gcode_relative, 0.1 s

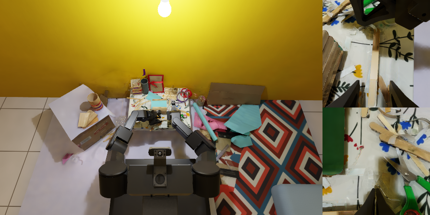R 531 -97 32, 43 3 -90, 5 -100 0, 1. L 496 1 28, 13 -74 -66, -99 -17 -1, 37. Camera -115 -2 1321, 49 0 -87, 0 -100 1

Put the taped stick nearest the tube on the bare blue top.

T1 G91 G1 X0.0 Y0.0 Z0.0 A0.0 B0.0 C0.0 S0.0
T2 G91 G1 X0.0 Y0.0 Z0.0 A0.0 B0.0 C0.0 S36.7
